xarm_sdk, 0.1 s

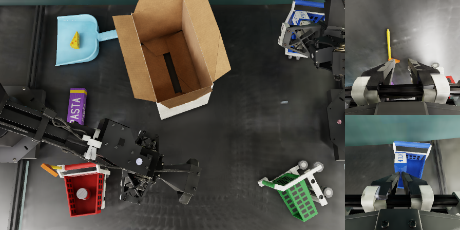R 208 -287 150, 71 -3 -70, -7 -100 -3, 3. L -117 112 72, 2 20 -98, -97 24 3, 25. Camera -165 8 802, 24 3 -97, 1 -100 -3
right.set_servo_cartesian([208.0, -287.2, 150.0, -177.2, -45.2, -6.2])
right.set_gripper_position(32)
left.set_servo_cartesian([-116.6, 112.4, 71.9, 178.5, 11.7, -104.5])
left.set_gripper_position(316)

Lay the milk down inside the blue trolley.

right.set_servo_cartesian([205.7, -298.3, 123.2, -180.0, -44.1, -4.5])
right.set_gripper_position(0)
left.set_servo_cartesian([-150.0, 114.7, 112.1, 177.3, 11.6, -103.1])
left.set_gripper_position(358)
